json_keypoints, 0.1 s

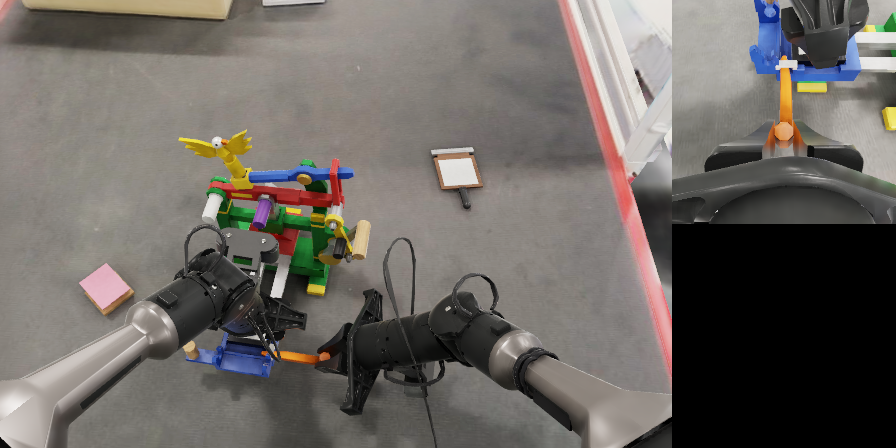R 286 -9 75, 12 73 -67, 99 -15 1, 15. L 343 97 73, 26 -2 -96, 16 99 2, 60. Camera 22 -23 795, 56 0 -83, 1 -100 0
{"right": {"points": [272.4, -96.7, 155.5, 269.2, -6.1, 75.1, 303.5, -11.3, 75.2]}, "left": {"points": [311.7, 99.0, 189.1, 349.8, 136.0, 74.3, 336.7, 57.2, 72.4]}}

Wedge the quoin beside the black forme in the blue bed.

{"right": {"points": [276.6, -100.3, 158.3, 278.5, -10.7, 77.9, 298.3, -13.2, 78.0]}, "left": {"points": [313.3, 93.2, 185.4, 345.9, 109.8, 69.5, 340.1, 71.3, 68.9]}}
